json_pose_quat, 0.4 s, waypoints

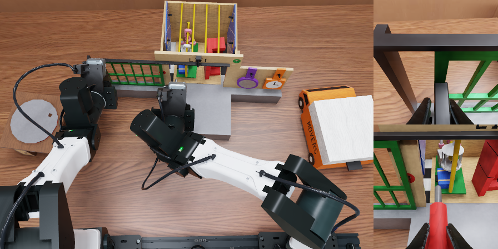R 367 56 143, 89 -6 -44, -6 -100 0, 14. L 433 245 132, 88 -8 -47, -9 -100 1, 12. Camera 32 31 893, 33 0 -94, -2 -100 0
{"right": {"position": [0.367, 0.056, 0.143], "rotation": [0.017, 0.849, -0.027, 0.527], "gripper": 0.014}, "left": {"position": [0.433, 0.245, 0.132], "rotation": [0.029, 0.858, -0.035, 0.512], "gripper": 0.012}}

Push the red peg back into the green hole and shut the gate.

{"right": {"position": [0.358, -0.007, 0.169], "rotation": [0.023, 0.848, -0.026, 0.528], "gripper": 0.000}, "left": {"position": [0.431, 0.214, 0.135], "rotation": [0.020, 0.856, -0.027, 0.515], "gripper": 0.011}}
